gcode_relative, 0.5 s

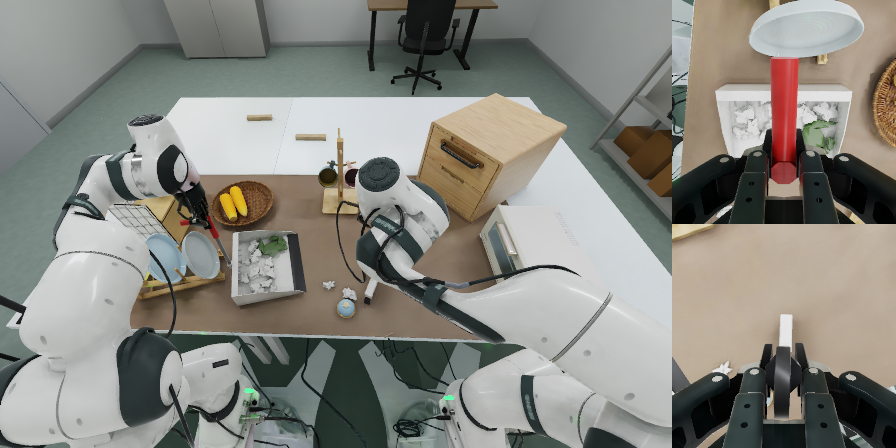R 357 -99 335, 37 -14 -92, -35 -94 0, 20. L 401 426 307, 0 0 -100, 97 24 0, 20. Camera -129 9 965, 63 3 -78, 3 -100 -2

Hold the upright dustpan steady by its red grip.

T1 G91 G1 X9.7 Y25.8 Z-12.1 A-0.4 B-0.4 C5.6 S0.3
T2 G91 G1 X0.0 Y0.0 Z0.0 A0.0 B0.0 C0.0 S0.3
